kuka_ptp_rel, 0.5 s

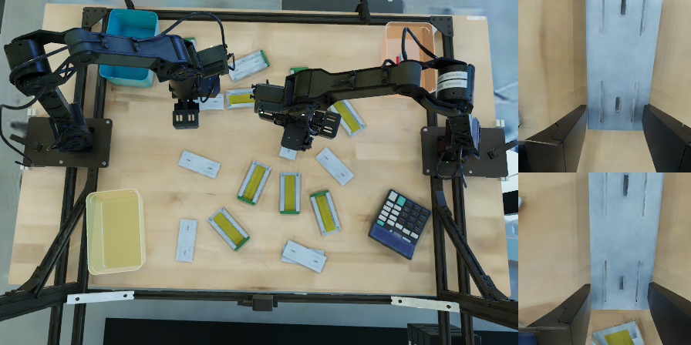R joints -5 120 84 -54 4 -81, 58 -77 42, 6 -2 -100, 27 96 0, 38. L joints 24 102 58 -48 -1 18, 111 202 37, -1 5 -100, -100 -9 0, 38. Camera -246 18 1004, 18 0 -98, 2 -100 1

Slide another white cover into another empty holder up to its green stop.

R: PTP_REL {A1 1.95, A2 2.15, A3 0.19, A4 2.50, A5 -0.24, A6 -10.53}
R: GRIP(26.2)
L: PTP_REL {A1 1.28, A2 0.93, A3 -0.52, A4 1.23, A5 -0.10, A6 0.45}
L: GRIP(26.4)
